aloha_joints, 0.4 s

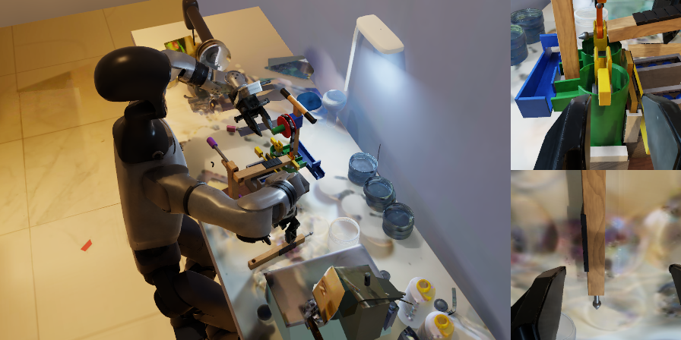R joints -99 -73 101 -10 -29 -46 43, 242 -161 61, 10 2 -100, -20 98 0, 59. L joints -68 77 -89 13 -83 -29 -59, 293 101 134, 17 -96 -23, -99 -17 -2, 27. Camera -43 -771 1028, 22 63 -75, 94 -33 0
[-1.189, 1.349, -1.561, 0.231, -1.445, -0.508, -1.034, 0.33, -1.722, -1.277, 1.765, -0.179, -0.511, -0.810, 0.745, 0.73]

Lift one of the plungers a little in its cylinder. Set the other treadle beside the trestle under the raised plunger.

[-1.151, 1.326, -1.564, 0.250, -1.478, -0.524, -1.003, 0.32, -1.722, -1.277, 1.765, -0.179, -0.511, -0.810, 0.745, 0.74]
